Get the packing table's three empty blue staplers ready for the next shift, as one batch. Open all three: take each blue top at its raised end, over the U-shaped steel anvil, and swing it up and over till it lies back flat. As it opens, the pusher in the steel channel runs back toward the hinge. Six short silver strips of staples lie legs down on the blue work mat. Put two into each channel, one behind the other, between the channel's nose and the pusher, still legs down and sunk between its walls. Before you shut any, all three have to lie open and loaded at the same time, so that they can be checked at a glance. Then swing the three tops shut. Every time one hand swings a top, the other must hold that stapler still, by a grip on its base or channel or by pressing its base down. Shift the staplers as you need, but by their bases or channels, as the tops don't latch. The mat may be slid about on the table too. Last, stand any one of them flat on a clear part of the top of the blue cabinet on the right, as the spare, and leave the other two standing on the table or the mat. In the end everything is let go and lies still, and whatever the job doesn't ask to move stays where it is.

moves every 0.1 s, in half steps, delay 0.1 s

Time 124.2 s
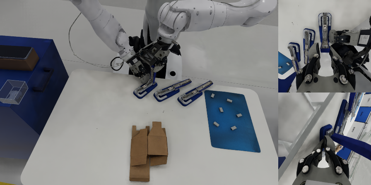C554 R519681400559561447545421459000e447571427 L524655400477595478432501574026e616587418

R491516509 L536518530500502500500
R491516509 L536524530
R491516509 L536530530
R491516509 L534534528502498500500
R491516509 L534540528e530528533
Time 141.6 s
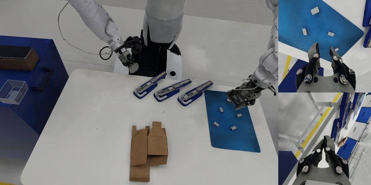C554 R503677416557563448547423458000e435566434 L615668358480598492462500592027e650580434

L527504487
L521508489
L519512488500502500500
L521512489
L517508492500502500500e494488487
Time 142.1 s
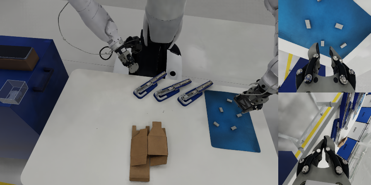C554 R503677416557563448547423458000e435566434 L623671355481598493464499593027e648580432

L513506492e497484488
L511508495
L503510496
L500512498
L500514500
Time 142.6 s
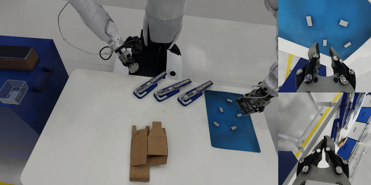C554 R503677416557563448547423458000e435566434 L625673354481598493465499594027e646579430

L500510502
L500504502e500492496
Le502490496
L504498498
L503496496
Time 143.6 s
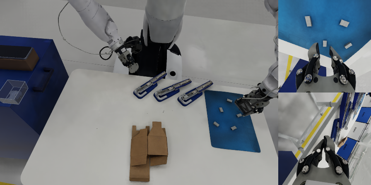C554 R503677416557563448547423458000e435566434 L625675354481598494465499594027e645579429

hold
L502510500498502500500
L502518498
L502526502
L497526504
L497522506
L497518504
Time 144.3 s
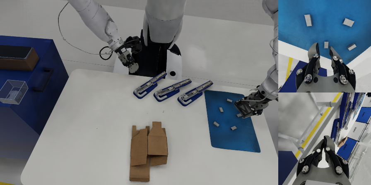C554 R503677416557563448547423458000e435566434 L626679353481598492465501594027e644580428

L498514502e491492489
L498512504e493490489
L502504502
L498502500
L496502498
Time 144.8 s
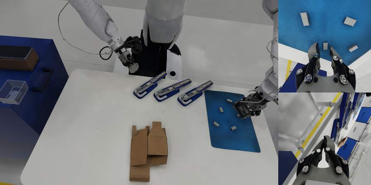C554 R503677416557563448547423458000e435566434 L626681354481598493465500594027e643579426

L496502498
L496500500500502500473
L496500500500502500473
L496500500500502500485
L500500500500500500491
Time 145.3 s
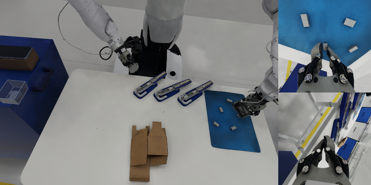C554 R503677416557563448547423458000e435566434 L625681353481598493466500594010e643579426

L500500500500500500491
L498500500500500500491
L498484500
L498468500
L483456506498496502491
L463454514498492502491
L443464525498494502491e532472516
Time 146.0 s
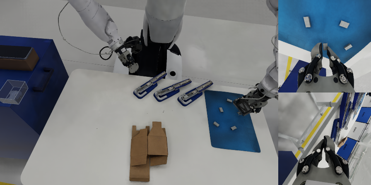C554 R503677416557563448547423458000e435566434 L623675355481598492463500593010e646576428

L435470528498494502491e526478513
L445478531500496500491
L443482531500494502491
L437482530498492502491
L434482534498492502491
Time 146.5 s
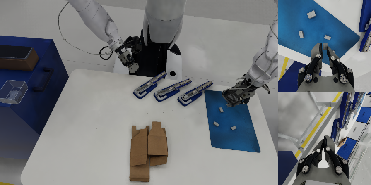C554 R503677416557563448547423458000e435566434 L608669361480597490457501590010e652573431

L459492525
L459494525500496502491
L449492528500492502491
L432490536500494504491
L458496523
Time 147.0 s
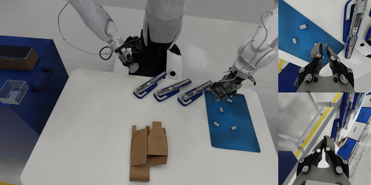C554 R503677416557563448547423458000e435566434 L595666367479597487451501587010e652573432

L455498526500496502491
L445498529500492500491
L430496537500494502491e488526499
L436500534500494504491e486528500
L443504531500494504491
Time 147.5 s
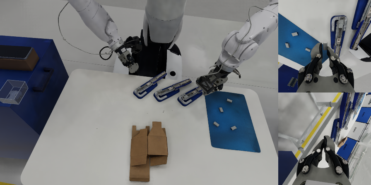C554 R503677416557563448547423458000e435566434 L582665373479597485446501584010e650576432

L453504528502496502491
L472502517
L479508513500498500491
L481512512
L478514517500498502491
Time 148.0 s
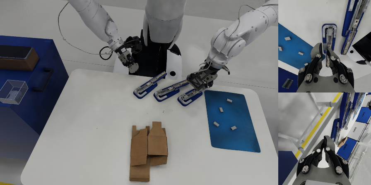C554 R503677416557563448547423458000e435566434 L574665377478596484443501582010e648579431

L483512512
L487510510
L493512507502498500491
L498516504
L500520504
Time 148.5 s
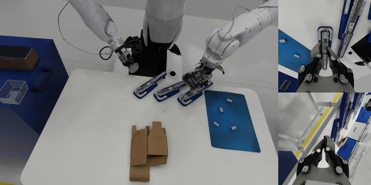C554 R503677416557563448547423458000e435566434 L569667379477596484443500582010e646581430

L500518504
L500510504
L500504502
hold
hold
L502504502
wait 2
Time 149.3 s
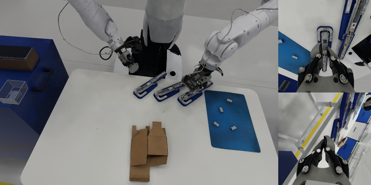C554 R503677416557563448547423458000e435566434 L569670379478596484442500582010e645582430

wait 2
L502504500498504500491
L502506500498508500491
L504508500
L504508498
L502508500
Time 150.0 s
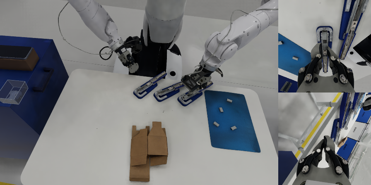C554 R503677416557563448547423458000e435566434 L570671379477596484445500583010e645582430

L498510502
L500510502
L500510500
L500510500
L498508500
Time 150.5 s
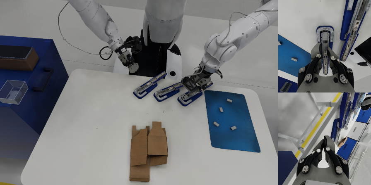C554 R503677416557563448547423458000e435566434 L570673379477596484445500583010e645583430

L500506502
L500504502
hold
hold
hold
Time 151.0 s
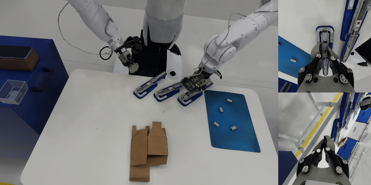C554 R503677416557563448547423458000e435566434 L570674379477596484445500583010e644583430

hold
L500500500502500500514
L500500500502500500507
L500500498500500500505
hold
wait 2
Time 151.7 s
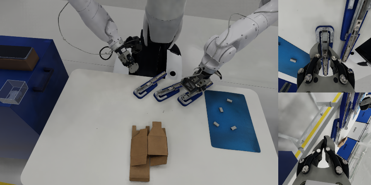C554 R503677416557563448547423458000e435566434 L570675379477596485445500584018e645583430

L500484500
L500468500
L514458482498502498500
L530458466496504497500
L547468452493504495505
L554480447493504495505
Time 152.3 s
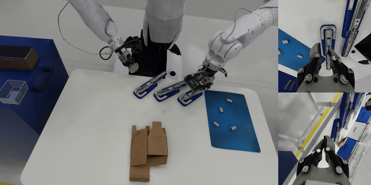C554 R503677416557563448547423458000e435566434 L573668376478596484447502585018e647580430

L553488451495502495500
L550492450495502495500
L552494447493504495500
L558496445493502495500
L560498445495502495506
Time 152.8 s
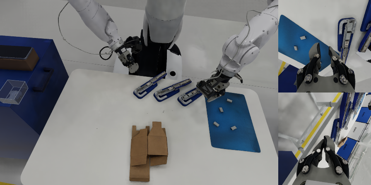C554 R503677416557563448547423458000e435566434 L586665364481596481451508587022e648577430

L560502445495504495506
L558502445493504495500e494506497
L556506447493504495500e492508497
L554510449495502495500
L551512454497502494500
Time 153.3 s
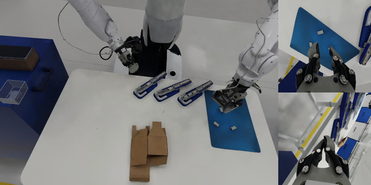C554 R503677416557563448547423458000e435566434 L600666351485596477455514588027e647576428

L547510454495502495500
L541512459496502497500
L536512467498502496500
L522506479
L514508484498502498500
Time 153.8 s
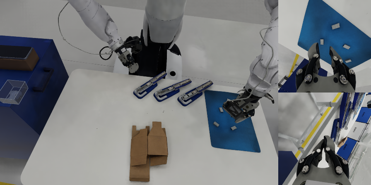C554 R503677416557563448547423458000e435566434 L610669341488596474458518589027e643577425

L512514484
L517516488500500498500
L515512490500500496500
L509510493
L504512498
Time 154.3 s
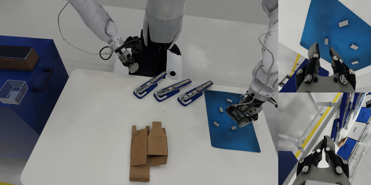C554 R503677416557563448547423458000e435566434 L613672338489596473459520589027e640578424

L502514500
L500518502
L500516502
L500510502
L500506502
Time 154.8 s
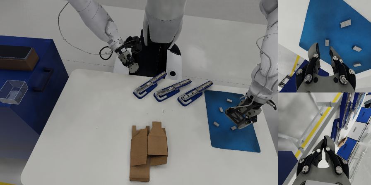C554 R503677416557563448547423458000e435566434 L614674337490596473459521589027e638579423

L498504502
L498504504
L500502504
hold
hold
hold
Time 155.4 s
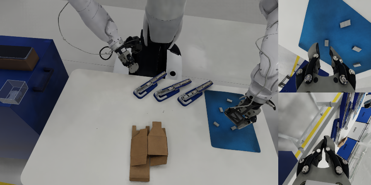C554 R503677416557563448547423458000e435566434 L614675337490596473459520589027e638579423

hold
L502510500500502500500
L502518502500504500500
L500524502
L498522500
L496518500
L498516500
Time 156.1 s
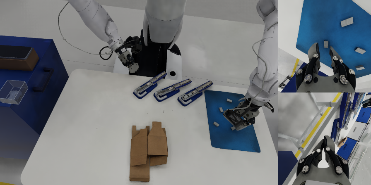C554 R503677416557563448547423458000e435566434 L614679338489596473461521590027e636581423

L498510500
L498508500
L496504500
L496502500
hold
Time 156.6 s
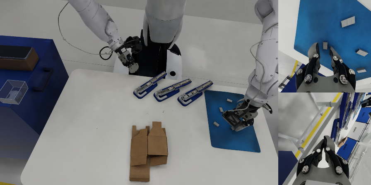C554 R503677416557563448547423458000e435566434 L614681338489596473460520590027e634582422

hold
L498500500498500500473
L498500500498500500473
L498500500500500500485
L500500500500500500491
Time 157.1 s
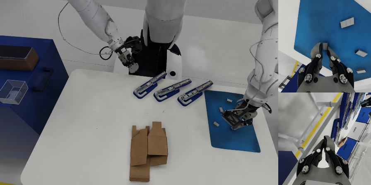C554 R503677416557563448547423458000e435566434 L614681338489596473461521589011e635582423

L500500500500500500491
L500500500500500500491
L500484500
L498466500
L475456509
L452454518498498502491
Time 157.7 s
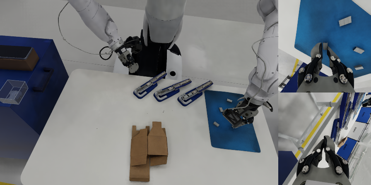C554 R503677416557563448547423458000e435566434 L614679339490596474461520590011e637581423

L433466528498498504491
L431472530
L434478534498500502491
L434482536498498502491
L434484536
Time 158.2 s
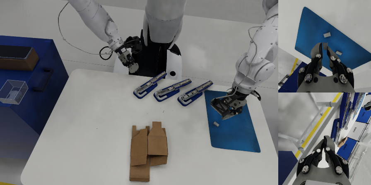C554 R503677416557563448547423458000e435566434 L601671345490595472458521588011e642579426

L432486536500500504491e499516508
L454490524e499516508
L450490524500498504491
L443490529
L424488539498500502491
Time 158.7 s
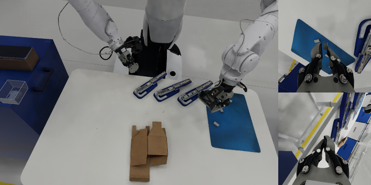C554 R503677416557563448547423458000e435566434 L587668353489595471455521587011e642581427

L449492526
L451494526500500502491
L445494531
L426492539500500504491
L451494528
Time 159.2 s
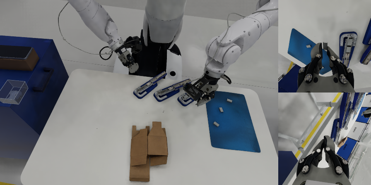C554 R503677416557563448547423458000e435566434 L572666360488595470454521586011e639584426

L455496528
L445496531500498500491
L426494539498498502491e467526496
L451496528e478522501
L451498528
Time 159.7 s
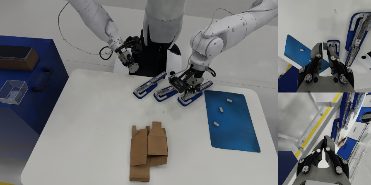C554 R503677416557563448547423458000e435566434 L559665367488594470452521585011e633587425

L443498529500498502491
L428498539
L457500525
L459502525500498502491
L455504526
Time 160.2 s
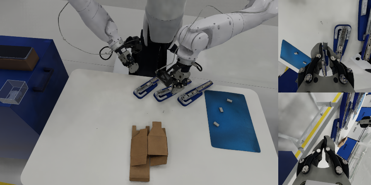C554 R503677416557563448547423458000e435566434 L547664374487594470451520585011e627590424

L447504530
L470502518
L479506513
L479510513500498500491e483496492
L478510515e483496490
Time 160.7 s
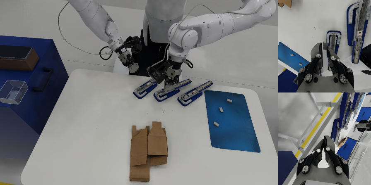C554 R503677416557563448547423458000e435566434 L538665379487594469449520584011e621593423

L481504506
L484502504
L490506501
L496512500
L498516500
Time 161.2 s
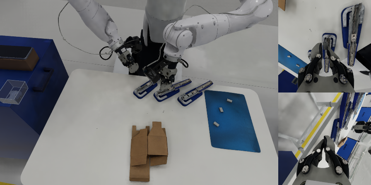C554 R503677416557563448547423458000e435566434 L535667380487594469449520584011e617593422

L496516502
L496508502
L498504502e499494494
L498500500
L500498496
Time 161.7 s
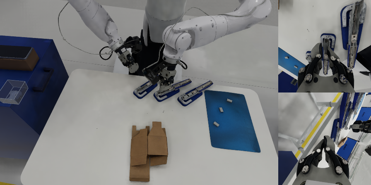C554 R503677416557563448547423458000e435566434 L535670381487594470449520584011e617593422

L500496496
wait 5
L498502502498504502491
L498506504498510502491
L500510504498508500491
L502512504
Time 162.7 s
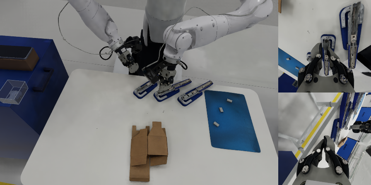C554 R503677416557563448547423458000e435566434 L534670381485594469451520585011e618593422

L502512504
L502514502
L502514502
L500514504
L500512504
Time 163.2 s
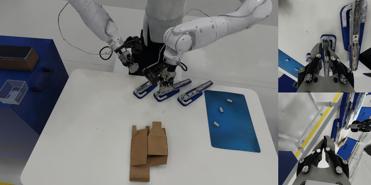C554 R503677416557563448547423458000e435566434 L534672381484593468452521585011e618593422

L500512504
L501512506
L501510506
L501508506
L501508506
